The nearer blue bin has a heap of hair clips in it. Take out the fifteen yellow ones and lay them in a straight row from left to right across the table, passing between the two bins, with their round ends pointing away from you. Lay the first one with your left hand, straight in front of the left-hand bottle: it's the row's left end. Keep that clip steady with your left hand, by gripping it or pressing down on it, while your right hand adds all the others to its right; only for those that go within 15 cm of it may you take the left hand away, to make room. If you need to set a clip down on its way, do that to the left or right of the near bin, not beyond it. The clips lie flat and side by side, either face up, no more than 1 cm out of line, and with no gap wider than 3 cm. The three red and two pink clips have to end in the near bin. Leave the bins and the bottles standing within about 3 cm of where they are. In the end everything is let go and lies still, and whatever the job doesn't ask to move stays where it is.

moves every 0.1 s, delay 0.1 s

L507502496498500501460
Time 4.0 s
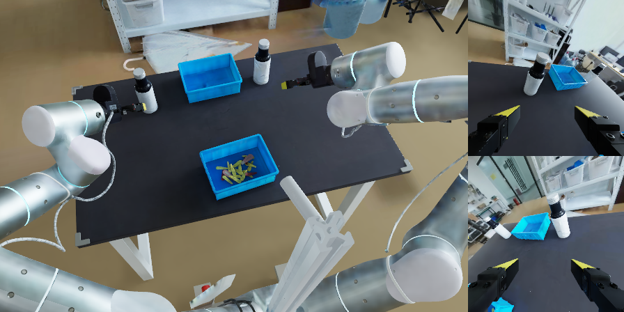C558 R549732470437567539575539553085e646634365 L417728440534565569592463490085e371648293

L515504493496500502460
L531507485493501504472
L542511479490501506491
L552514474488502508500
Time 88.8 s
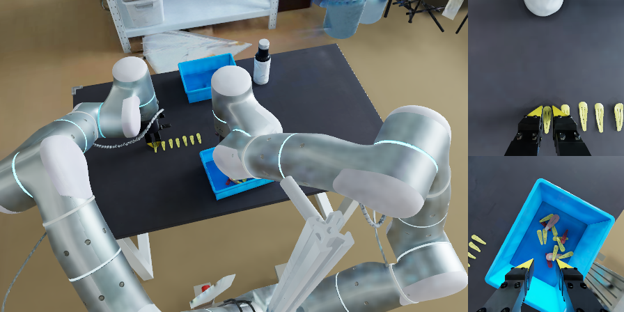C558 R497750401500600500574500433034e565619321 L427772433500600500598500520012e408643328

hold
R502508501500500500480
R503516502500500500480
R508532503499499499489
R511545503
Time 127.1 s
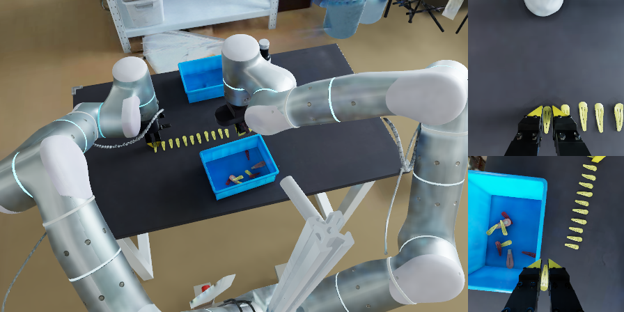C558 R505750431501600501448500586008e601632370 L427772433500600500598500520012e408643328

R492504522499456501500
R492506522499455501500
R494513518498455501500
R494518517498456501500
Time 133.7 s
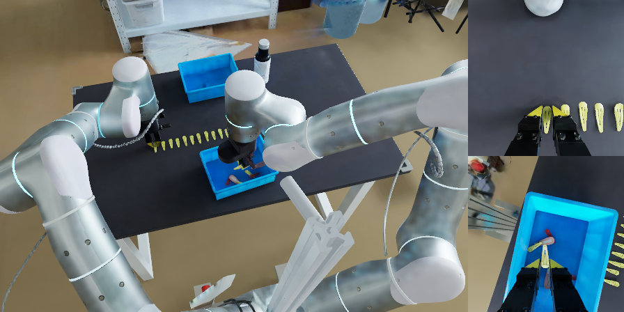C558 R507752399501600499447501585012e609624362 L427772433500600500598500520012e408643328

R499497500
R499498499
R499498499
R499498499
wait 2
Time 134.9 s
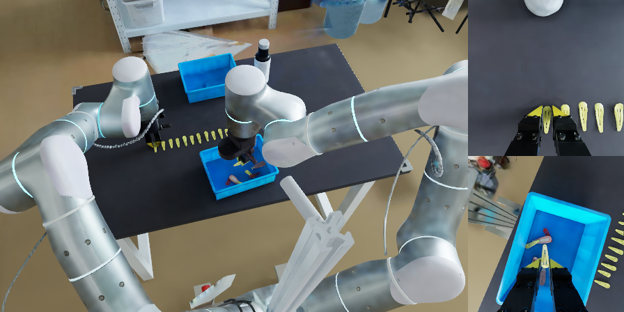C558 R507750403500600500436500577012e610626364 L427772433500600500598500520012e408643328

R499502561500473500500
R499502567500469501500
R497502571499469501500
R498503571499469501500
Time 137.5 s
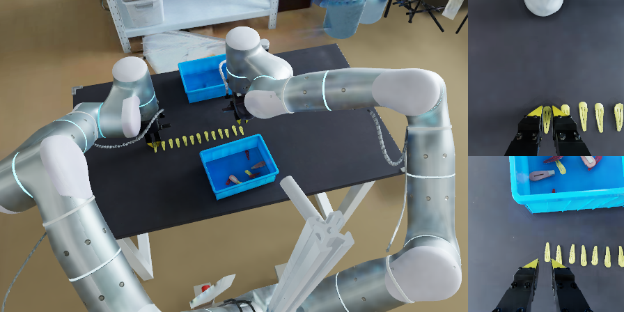C558 R507760452501600499404501471017e605649386 L427772433500600500598500520012e408643328

R499473449501481501517
R501490438501480500517
R504501430499478499509
R504503430499478499500
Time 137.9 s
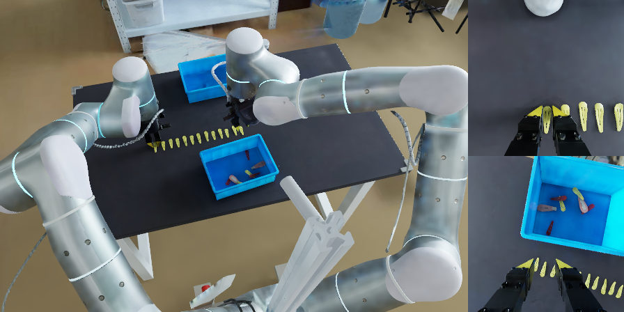C558 R506750434500600501416500446033e613642381 L427772433500600500598500520012e408643328

R503501439500481500500
R503501445500483500500
R504501461500487500500
R502500473500491500500
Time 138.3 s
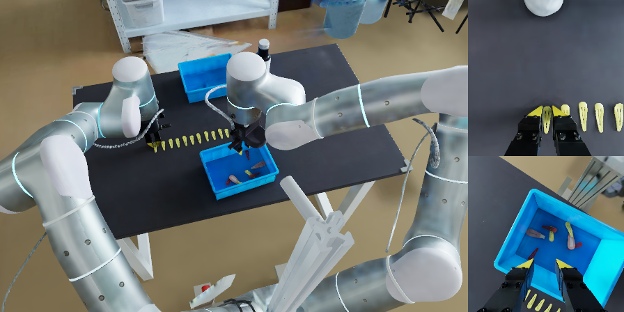C558 R507750412500600500433500426033e619638377 L427772433500600500598500520012e408643328

R501500487500496500500
R500501495
hold
hold
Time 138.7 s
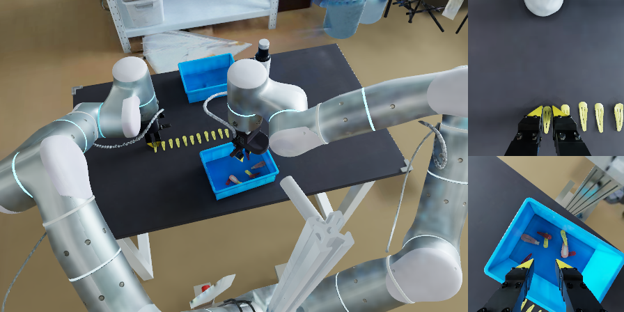C558 R507750407500600500437500422033e621637376 L427772433500600500598500520012e408643328

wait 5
R502508499500501500488
R503517497500501500488
R508534494499501499493
R510546492
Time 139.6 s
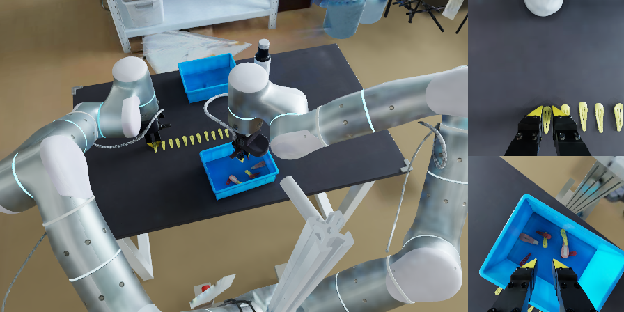C558 R507754407498600501436500423023e621638377 L427772433500600500598500520012e408643328

R510543493
R508535495
R503523498
R503518499
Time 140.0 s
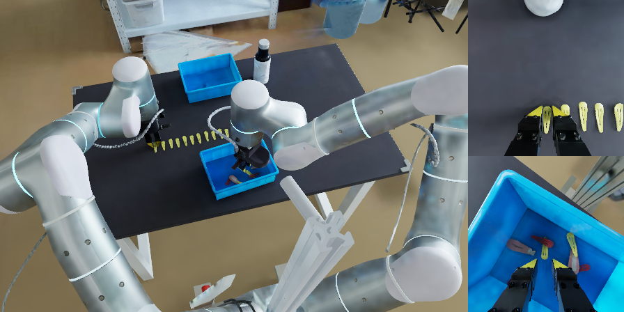C558 R509767405499600501436500423022e618641380 L427772433500600500598500520012e408643328

R504511497
R507506494
R505504495
R502503499
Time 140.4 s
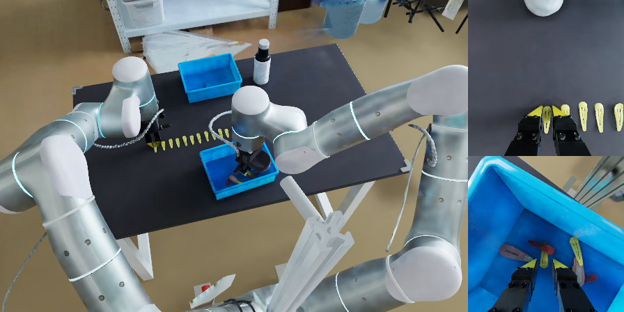C558 R510771404500600500436500423022e617642381 L427772433500600500598500520012e408643328

R502503500500501500487
R502503500500501500487
R502503499499501499494
R502502499
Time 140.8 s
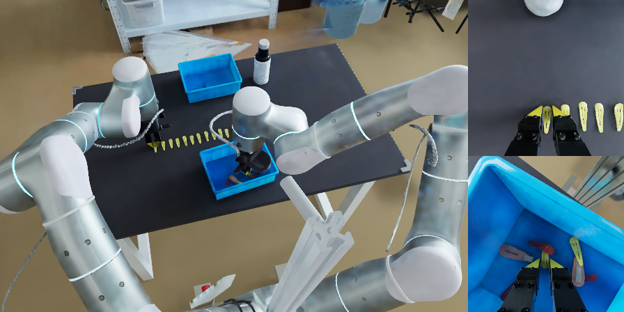C558 R510771404499600501435500424012e617642381 L427772433500600500598500520012e408643328

R499497500
R496492501
R487483505
R479475508
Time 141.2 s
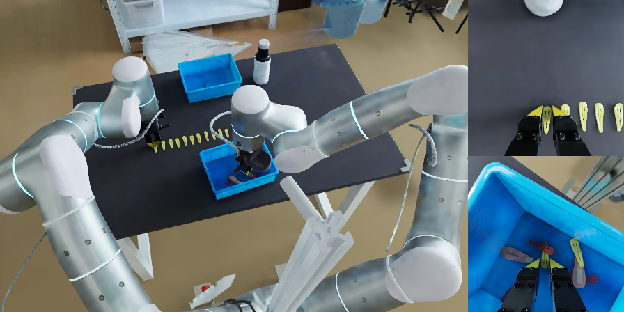C558 R510770404501600499435500424012e617642381 L427772433500600500598500520012e408643328

R481461506
R489451503
R492454503502499502500
R492463504502500503500
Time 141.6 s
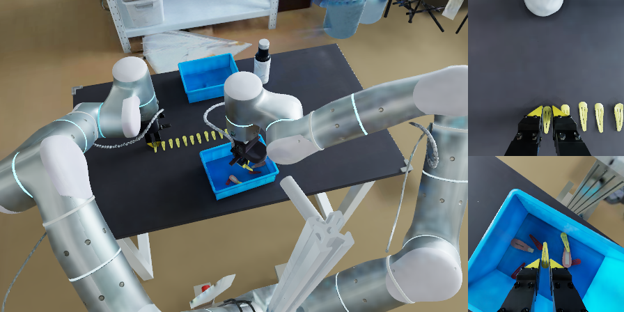C558 R507758405502600499435500424012e617639378 L427772433500600500598500520012e408643328

R495480502
R497490502
R498495501
R498496500
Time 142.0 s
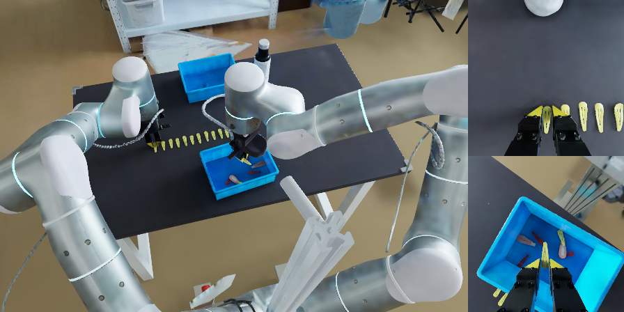C558 R506751406500600500435500424012e619637376 L427772433500600500598500520012e408643328

R498497500
R499498500
hold
hold
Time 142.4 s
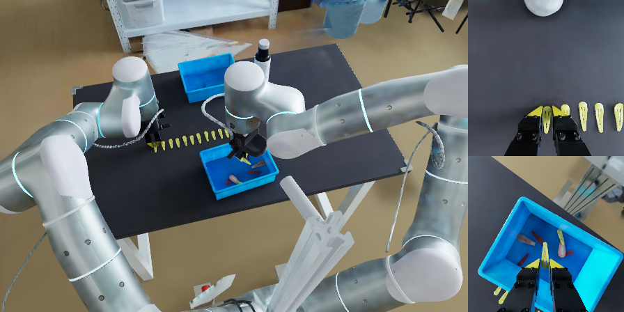C558 R506751406500600500435500424012e619637376 L427772433500600500598500520012e408643328

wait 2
R501500507500502500500
R502500514500504500500
R504501531500510500500
R507502544500514500500
R510503558500517499500
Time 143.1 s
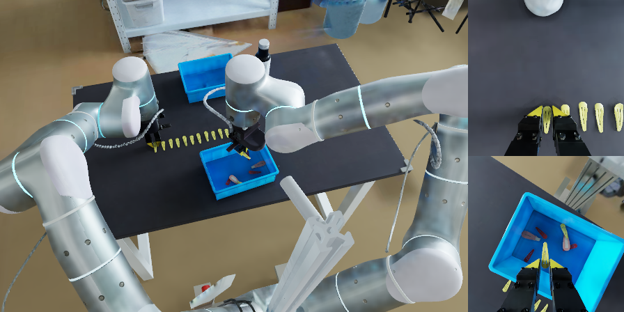C558 R506750413499600500429500430012e618637377 L427772433500600500598500520012e408643328

R511503564500519499500
R510503568500520500500
R511503568500521500500
R510514565500521500500
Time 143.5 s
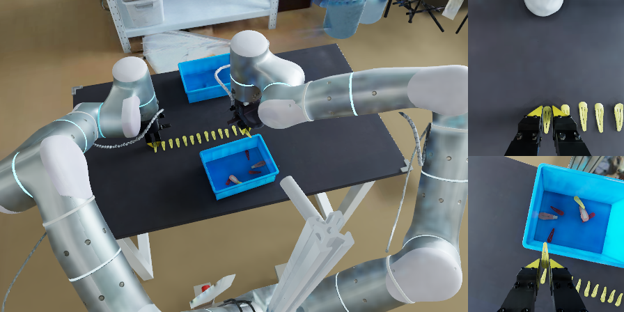C558 R509749437500600500413500451012e614641380 L427772433500600500598500520012e408643328

R509524561500520500500
R507542536500515499500
R505554515500510499500
R504549499499503498500
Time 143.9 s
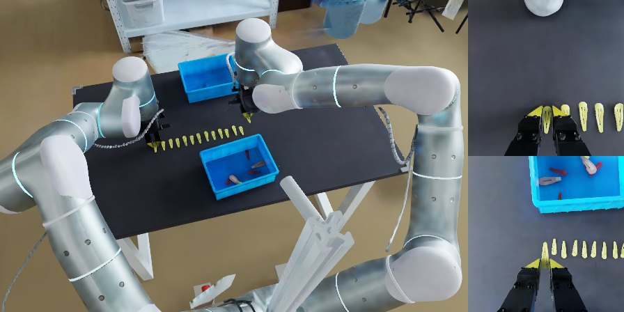C558 R511758456498600501403499475012e608647385 L427772433500600500598500520012e408643328

R506540496
R503525498
R503518498
R502511499499500499505
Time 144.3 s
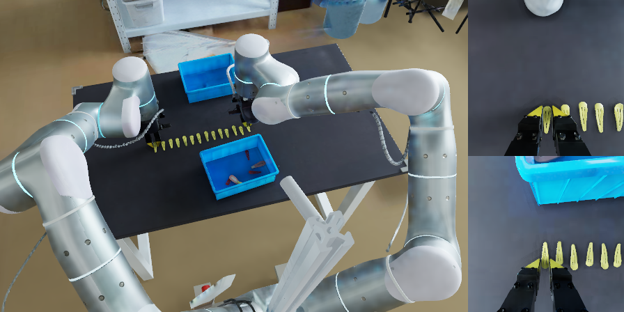C558 R512770456500600501403500476012e605651388 L427772433500600500598500520012e408643328

R503507499499500499505
R502502500
R501498500
R501498500
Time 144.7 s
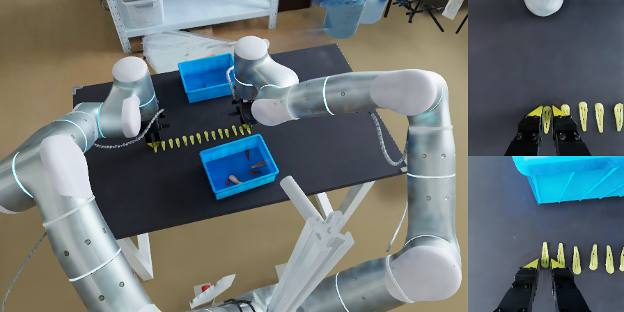C558 R512772455500600500403500476016e604652388 L427772433500600500598500520012e408643328

hold
hold
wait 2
R500493500
R500485500
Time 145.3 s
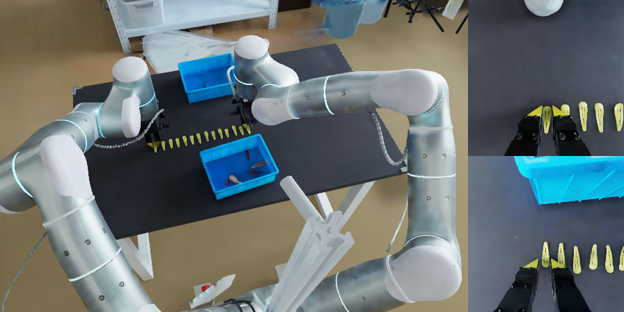C558 R512771455501600500403501476016e605651388 L427772433500600500598500520012e408643328

R499466501501509501500
R498452502501518501500
R495451489502530501518
R493456475502541501518
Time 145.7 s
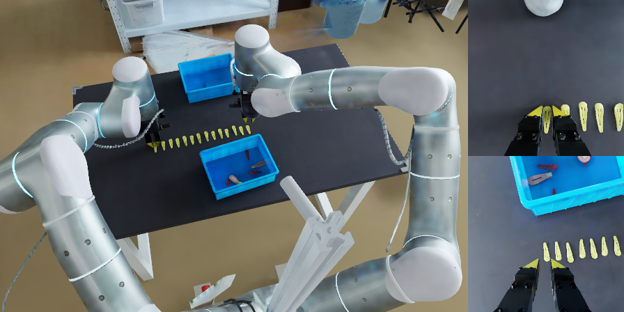C558 R513759454501600499400501498020e606645384 L427772433500600500598500520012e408643328

R495476455501542500510
R496491447501542499500
R498501441500541498500
R498503440500541498500
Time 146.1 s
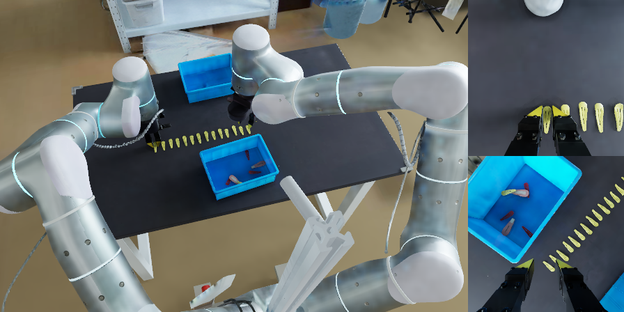C558 R509750437499600500422499563034e606634373 L427772433500600500598500520012e408643328

R498502441500542499500
R498501442500541499500
R498501442500541498500
R497501442500542498500
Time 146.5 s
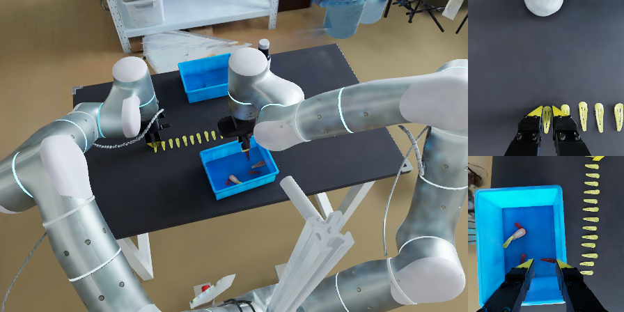C558 R507750414499600499480500598034e603624361 L427772433500600500598500520012e408643328

R497500447501536498500
R498501453501532498500
R499502467501522499500
R501502478501513499500
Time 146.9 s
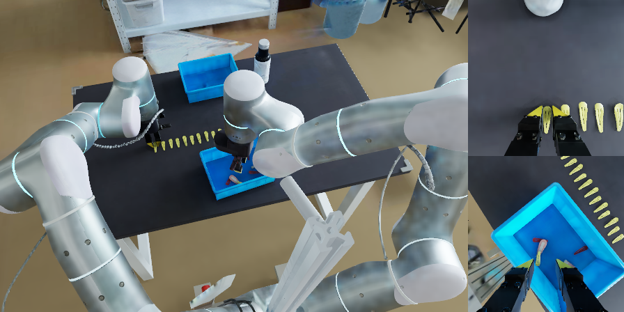C558 R505750395499600499535501594034e598617348 L427772433500600500598500520012e408643328

R502502490500507499500
R502502497
R502502500
R502502500
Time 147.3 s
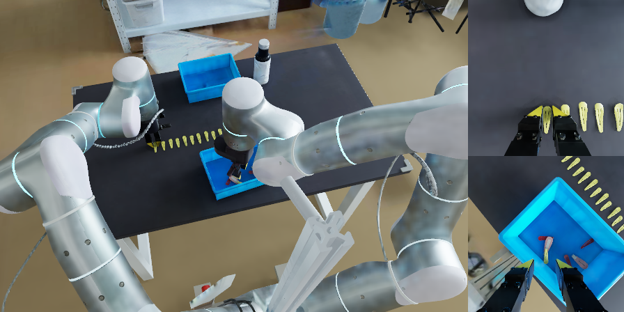C558 R505750391500600500543500590034e596615344 L427772433500600500598500520012e408643328

R502502500
R502502500
hold
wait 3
R496504506500500500483
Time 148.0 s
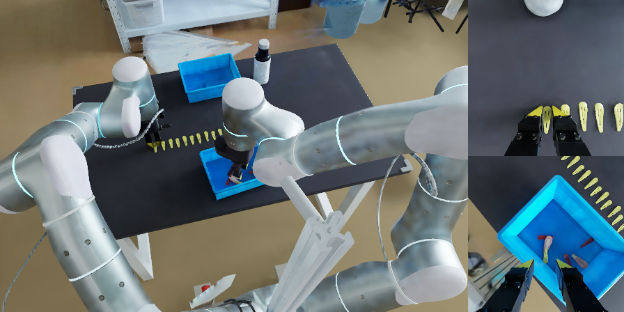C558 R505750391500600500543500590034e596616344 L427772433500600500598500520012e408643328

R491508512500501500483
R492525510500501500490
R496540504
R505541496
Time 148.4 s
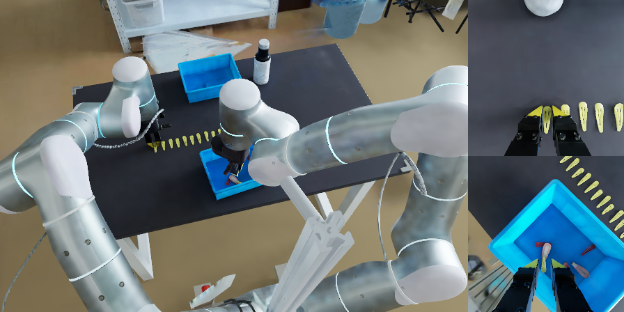C558 R501756394498600500543500590018e591618346 L427772433500600500598500520012e408643328

R509534492
R505522495
R503517498
R502510500
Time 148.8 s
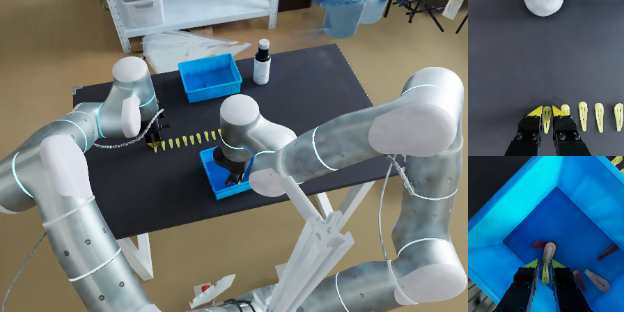C558 R503767392500600500543500590017e584621349 L427772433500600500598500520012e408643328

R502506500
R500503501500500500489
R500502501500500500489
hold
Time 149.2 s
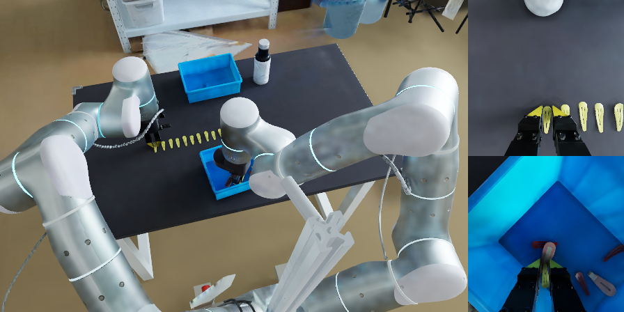C558 R503769392500600500543500590009e582621349 L427772433500600500598500520012e408643328

hold
R500492503
R499483505
R496466507
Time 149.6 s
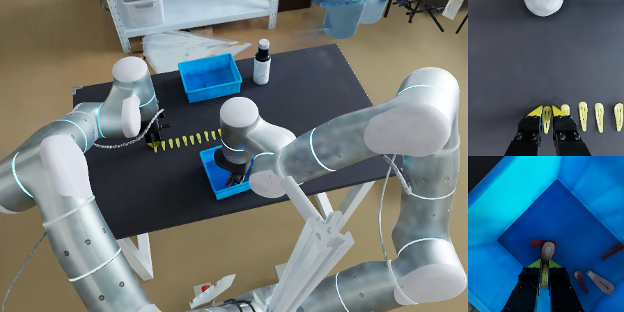C558 R504768392501600499543500590008e583621349 L427772433500600500598500520012e408643328

R492452507
R489453505501500503500
R490461503501500503500
R494478500
